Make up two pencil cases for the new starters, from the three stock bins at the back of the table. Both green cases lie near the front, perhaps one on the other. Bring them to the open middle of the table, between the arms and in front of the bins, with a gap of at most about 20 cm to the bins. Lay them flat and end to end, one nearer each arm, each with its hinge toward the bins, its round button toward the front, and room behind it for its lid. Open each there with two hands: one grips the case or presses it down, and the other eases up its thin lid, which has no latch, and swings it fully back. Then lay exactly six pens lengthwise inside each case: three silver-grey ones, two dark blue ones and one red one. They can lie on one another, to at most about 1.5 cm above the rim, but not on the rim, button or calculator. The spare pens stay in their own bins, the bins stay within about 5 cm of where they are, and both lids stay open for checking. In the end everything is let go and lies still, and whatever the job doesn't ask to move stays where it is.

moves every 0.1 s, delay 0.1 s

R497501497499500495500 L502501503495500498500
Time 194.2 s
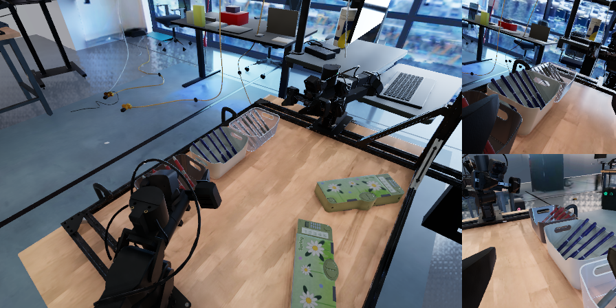C539 R550608448418504443443508582080 L475605367525500597594474476080

R495501494498499489500 L504502507490501496500
R494501492496500484500 L508501509486501493500
R494502489495500481500 L511503509484502492500
R495504486494499480500 L514503508483502491500
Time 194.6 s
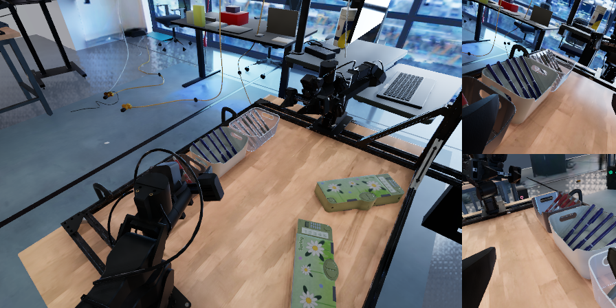C539 R548608446420515442445520581080 L477605370527512596591465479080

R495504486494500480500 L514504508482502491500
R496504485495500481500 L517504507482502491500
R498504484495500481500 L518505506482501491500
R499504484494501480500 L521506504482501491500
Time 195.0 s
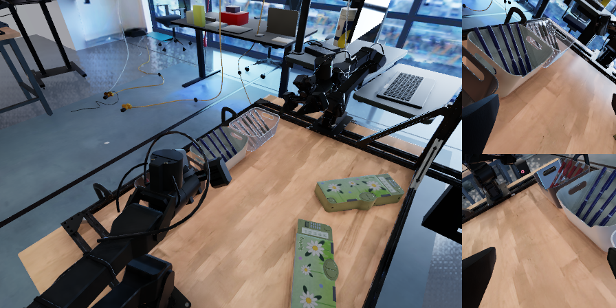C539 R547610440426532440454540579080 L483607373532532589586450488080

R500504483495502480500 L521504504482500491500
R501505481495502480500 L522506503482500492500
R502505480495502480500 L524505502482500492500
R503505480496503480500 L526507500481500493500
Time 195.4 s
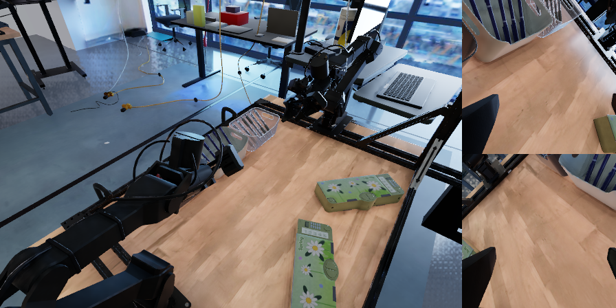C539 R547612432437550440472558577080 L493610374537552577578438505080

R505506479497503480500 L527507498481499493500
R506505479498504480500 L527506497481498494500
R508506478498504480500 L528506495482498495500
R510506476498505480500 L528506494483498496500
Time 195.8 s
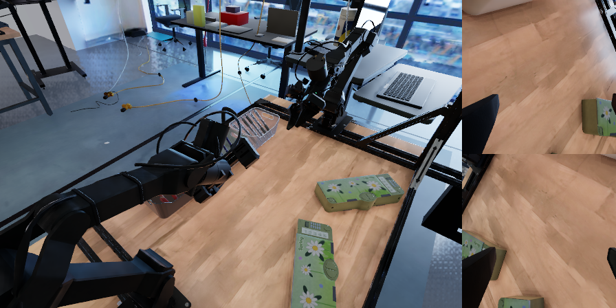C539 R549614424448562441491565576080 L503612373540565565573435521080

R511506476499506480500 L527506493484498497500
R513506476500506480500 L527506491484497498500
R513507476501507481500 L527506490485497498500
R515507476502507481500 L526506489485496499500
